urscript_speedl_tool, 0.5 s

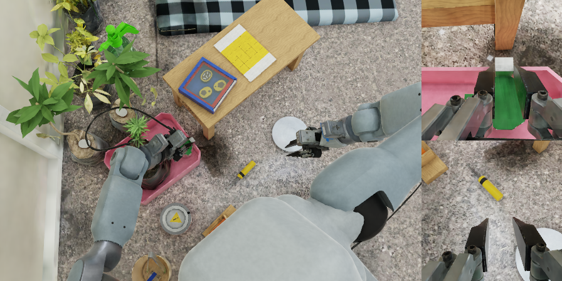R 241 1255 291, -57 82 -6, -10 1 100, 26. L -70 1357 349, 54 74 41, 60 0 -80, 18. Camera 1436, 0 97 25, 100 0 0

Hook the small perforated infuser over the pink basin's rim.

speedl(in_tool([0.000, 0.000, 0.000, 0.00, 0.00, 0.00]), a=5) # right
rq_move(190) # right
speedl(in_tool([-0.002, 0.001, 0.002, 0.00, 0.00, 0.00]), a=5) # left
rq_move(120) # left
